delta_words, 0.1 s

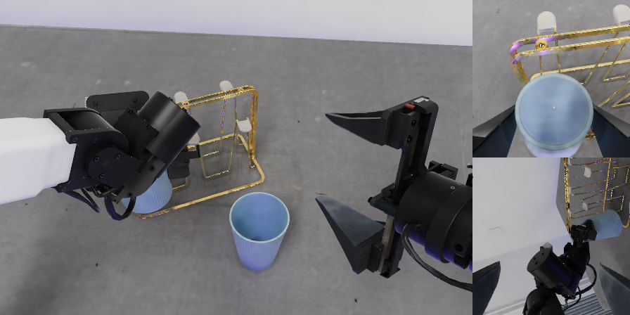R 91 327 274, -64 26 73, -2 93 -36, 87. L -142 494 421, -16 70 70, 98 2 21, 63. Camera 622, 0 76 65, 100 0 0

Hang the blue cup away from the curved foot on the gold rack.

R right 0 tipaway 0 open 1 L right 4 down 3 away 1 cw 1 tipright 1 close 18
